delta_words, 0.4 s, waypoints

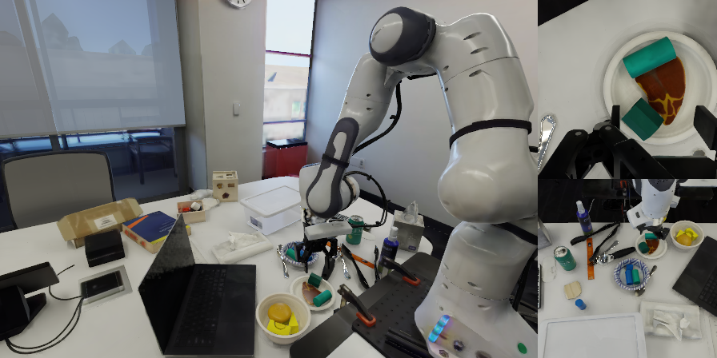R 177 578 695, 11 97 -20, -97 7 -22, 71. Camera 673, 1 36 93, 100 -3 0

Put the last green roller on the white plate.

R left 29 down 8 away 87 tipaway 3 cw 30 tipleft 2 close 1
